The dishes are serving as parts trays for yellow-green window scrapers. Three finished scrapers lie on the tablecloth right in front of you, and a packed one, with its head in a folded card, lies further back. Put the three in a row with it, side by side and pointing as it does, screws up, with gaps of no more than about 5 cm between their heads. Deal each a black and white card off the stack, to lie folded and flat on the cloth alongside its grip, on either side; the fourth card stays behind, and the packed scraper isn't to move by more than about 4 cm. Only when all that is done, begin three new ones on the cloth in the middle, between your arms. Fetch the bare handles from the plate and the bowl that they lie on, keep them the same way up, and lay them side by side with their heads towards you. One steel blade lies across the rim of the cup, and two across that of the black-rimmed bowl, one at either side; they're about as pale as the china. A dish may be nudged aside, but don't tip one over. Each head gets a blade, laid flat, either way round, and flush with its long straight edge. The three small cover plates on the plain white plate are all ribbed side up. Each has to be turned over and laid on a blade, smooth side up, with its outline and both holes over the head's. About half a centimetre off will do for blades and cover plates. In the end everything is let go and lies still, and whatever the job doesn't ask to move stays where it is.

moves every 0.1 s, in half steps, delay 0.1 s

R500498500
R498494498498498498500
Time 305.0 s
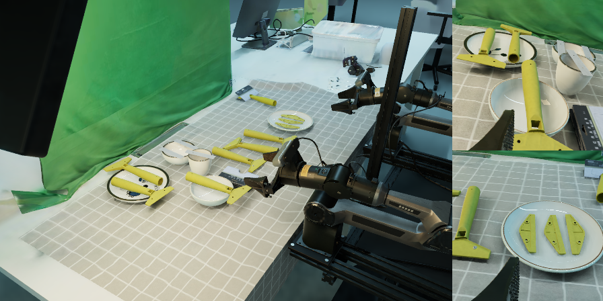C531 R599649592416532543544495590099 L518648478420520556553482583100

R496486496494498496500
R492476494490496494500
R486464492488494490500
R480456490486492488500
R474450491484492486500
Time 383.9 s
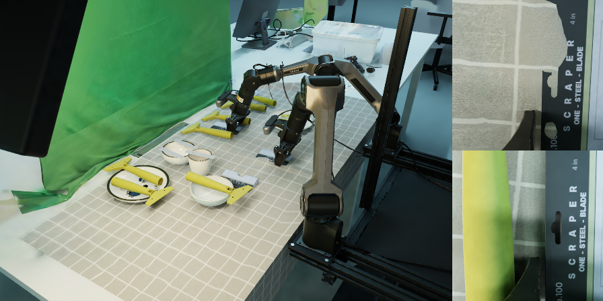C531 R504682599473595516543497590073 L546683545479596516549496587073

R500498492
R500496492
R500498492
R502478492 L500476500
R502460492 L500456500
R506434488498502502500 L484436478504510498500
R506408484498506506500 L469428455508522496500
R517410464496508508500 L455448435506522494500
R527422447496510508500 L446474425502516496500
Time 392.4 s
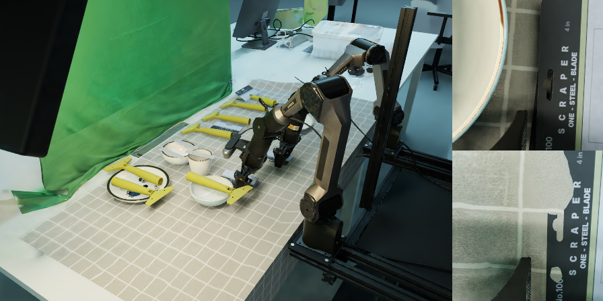C531 R545683544483598512547497588084 L513682511477594526547488588083

L502508500
L502506500
hold
hold
hold
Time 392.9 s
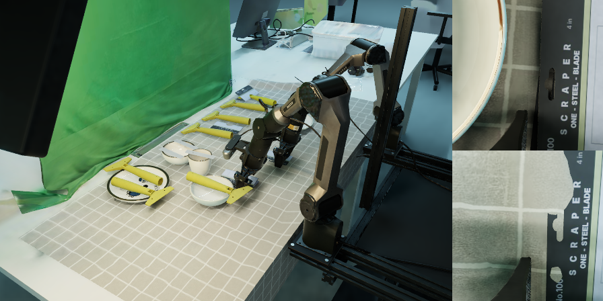C531 R545683544483598512547497588084 L514683511478594525547488587083

R500502500500502500474 L500500500500500500475
R500502500500500500474 L500500500500500500475
R500500502502500500487 L500500500500500500486
R502500502502500500495 L500500500500500500495
R502500502502500500495 L500500500500500500495
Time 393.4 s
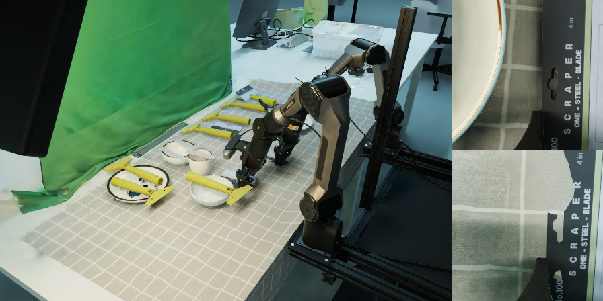C531 R545683544483598512547498588064 L514683511478594525547488587064

R502500500502500498495 L500500500500500500495
R504502500500498498505 L500500500500500500505
hold
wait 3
R502482500 L500480498
R502462502500498502500 L500460498
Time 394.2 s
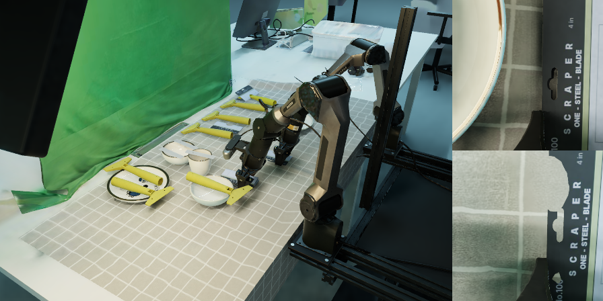C531 R545683545482598512547497588064 L514683511478594525547488587064

R493436528498494504500 L500426500508500506500
R483412552496492508500 L498396504516498512500
R476422569496496508500 L498388508522498513500
R472440573498500506500 L498392506524498513500
R474456573 L498398506524498515500
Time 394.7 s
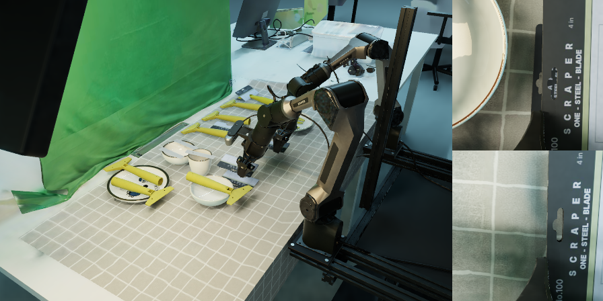C531 R541673557481597512545498589064 L513664511470589534548483586064

R481466546 L500428504516498510500
R481470548500502502500 L496428512514498508500
R477472557 L492420518516498510500
R474472571500504502500 L491406524518500512500
R479478550 L492428516514500508500
